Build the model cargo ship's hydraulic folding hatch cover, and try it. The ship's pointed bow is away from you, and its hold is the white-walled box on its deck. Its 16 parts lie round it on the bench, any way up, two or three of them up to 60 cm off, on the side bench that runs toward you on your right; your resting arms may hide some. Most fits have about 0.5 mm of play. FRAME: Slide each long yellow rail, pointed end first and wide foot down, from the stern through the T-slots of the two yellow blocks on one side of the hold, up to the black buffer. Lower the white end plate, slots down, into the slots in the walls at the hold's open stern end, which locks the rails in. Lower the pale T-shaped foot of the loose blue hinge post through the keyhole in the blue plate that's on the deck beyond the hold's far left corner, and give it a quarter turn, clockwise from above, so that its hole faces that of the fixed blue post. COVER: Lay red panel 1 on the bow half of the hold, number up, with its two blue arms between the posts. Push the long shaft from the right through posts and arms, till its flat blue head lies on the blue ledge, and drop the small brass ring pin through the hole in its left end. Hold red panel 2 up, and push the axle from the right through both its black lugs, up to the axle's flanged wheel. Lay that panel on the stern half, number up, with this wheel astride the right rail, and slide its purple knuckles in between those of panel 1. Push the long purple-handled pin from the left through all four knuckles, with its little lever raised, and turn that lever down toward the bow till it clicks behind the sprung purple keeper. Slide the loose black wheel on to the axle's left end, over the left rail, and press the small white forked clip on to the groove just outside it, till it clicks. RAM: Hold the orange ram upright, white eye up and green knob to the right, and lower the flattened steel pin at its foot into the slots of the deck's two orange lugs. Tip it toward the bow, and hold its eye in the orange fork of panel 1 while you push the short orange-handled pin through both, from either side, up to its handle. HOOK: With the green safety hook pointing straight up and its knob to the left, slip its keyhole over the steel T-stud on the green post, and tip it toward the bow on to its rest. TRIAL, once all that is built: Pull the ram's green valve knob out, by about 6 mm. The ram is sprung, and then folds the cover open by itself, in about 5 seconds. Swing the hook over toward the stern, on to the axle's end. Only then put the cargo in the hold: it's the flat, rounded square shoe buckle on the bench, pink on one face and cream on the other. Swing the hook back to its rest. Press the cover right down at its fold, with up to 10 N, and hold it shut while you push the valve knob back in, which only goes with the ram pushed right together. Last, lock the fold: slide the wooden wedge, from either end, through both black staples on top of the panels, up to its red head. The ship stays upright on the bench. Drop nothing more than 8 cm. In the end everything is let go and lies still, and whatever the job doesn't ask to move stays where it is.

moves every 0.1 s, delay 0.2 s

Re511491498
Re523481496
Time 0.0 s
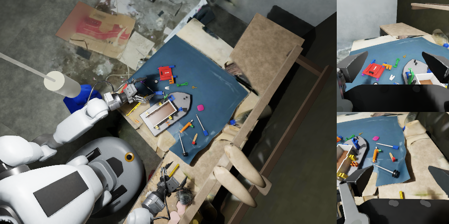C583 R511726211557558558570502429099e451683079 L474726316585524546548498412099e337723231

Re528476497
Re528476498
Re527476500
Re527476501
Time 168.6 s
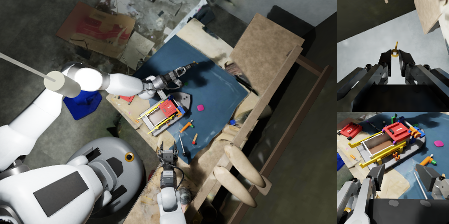C583 R494741245499561579600498503060e509630123 L529718349586492550489593534016e411653304

L503496499
L503496499
L503496499
L503496499
L503496499
L502497499
hold
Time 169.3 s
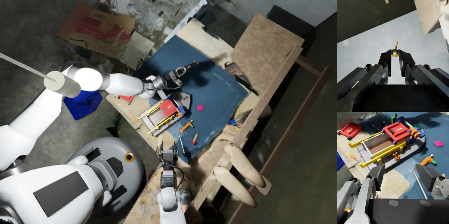C583 R494741245499561579600498503060e509630123 L529717349587492549489593534016e411653304

hold
hold
L500495494507504500490
L499490489514508501490
R499496513501504500500 L498490488517510502490
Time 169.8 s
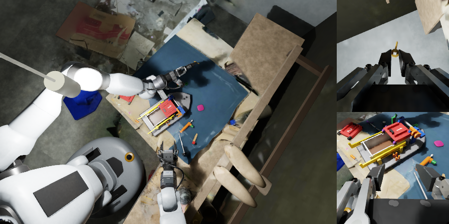C583 R494741245499561579600498503060e509630124 L529716347588490547490592538016e411652304

R498492525501508500500 L498489488517511501490
R493494534502508501500 L498491490514510501490
R493499536502508501500 L498494491512508502490
R494502534502507500500 L498494492510507501490
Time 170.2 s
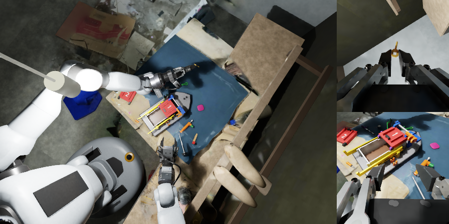C583 R495739253507560580600498493060e510632130 L529712341594484530495581559016e411651304

R496502535502508500500 L497495490510508501490
R497503536502509500500 L497496489511509502490
R497502534502507500500 L497497491510508502490
R497503534502508500500 L496497491510508502490
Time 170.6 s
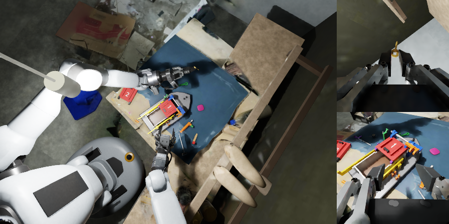C583 R493740267517558580598499481060e512638145 L528710336597483516501571570016e411649304

R499504536502509499500 L496498489511509502490
R496504535502508500500 L496498490510508502490
R500508534502508500500 L496500488510509503490
R501511535503509500500 L495500486512511503490
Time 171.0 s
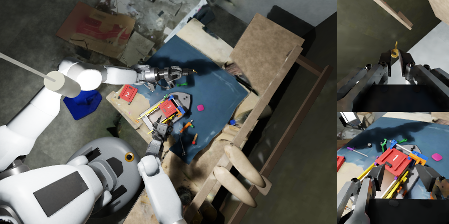C583 R492741280526556578595499469060e511646159 L527709332599485502508561579016e412647304

R501509525502507500500 L496500491509508502490
R500505511500503500500 L494502490509509503490
R503501503 L491505484512513505490
L489506486513514506490e495494504
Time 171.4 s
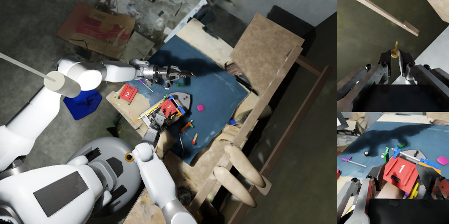C583 R492744290533554577592500461060e508652169 L525710326599491486517549585016e412645304

L489506486513514506490e494494505
L488506491512512505490
L487508490512513506490
L486511488511514507490
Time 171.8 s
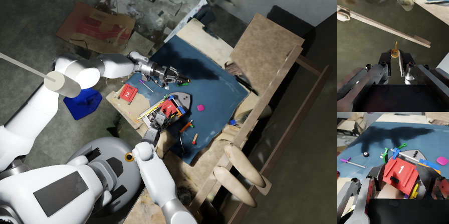C583 R492744290533554577592500461060e508652170 L521713319594504465531535588016e412642305

L486511488511514507490e497494503
L484514490512514508490e494494504
L484513495511512508490
L483515495510512509490
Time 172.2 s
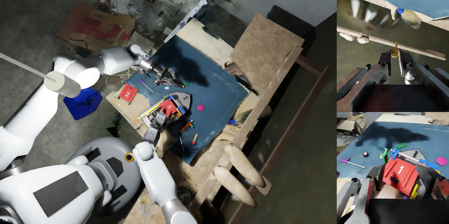C583 R492744290533554577592499460060e508652170 L514720312583522448546526585016e412640304

L482519493510513510490
L483521496510513510490e499503500
L483522498510513511490e498506502
L487519502509511509490
